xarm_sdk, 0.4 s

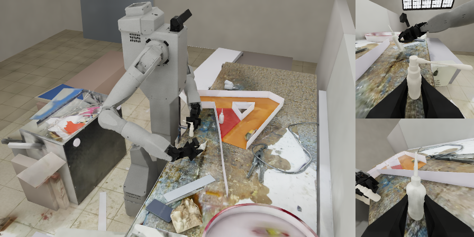R 378 -362 95, 57 79 -24, 71 -62 -33, 30. L 258 -158 65, 15 -98 -14, -99 -16 2, 26. Base. Head 0 54. Camera 741 -1791 1322, -28 78 -56, 94 34 0
right.set_servo_cartesian([378.2, -361.7, 95.4, -125.9, -65.7, -2.5])
right.set_gripper_position(286)
left.set_servo_cartesian([257.6, -157.6, 65.0, 171.3, -81.6, -72.2])
left.set_gripper_position(242)
base.move(0.0, 0.0, 0.0)
head.move(0.0, 54.4)

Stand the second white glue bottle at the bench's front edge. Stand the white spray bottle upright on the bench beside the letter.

right.set_servo_cartesian([325.3, -322.8, 72.6, -124.3, -77.4, -8.2])
right.set_gripper_position(0)
left.set_servo_cartesian([261.1, -154.0, 51.7, 174.3, -81.2, -74.8])
left.set_gripper_position(0)
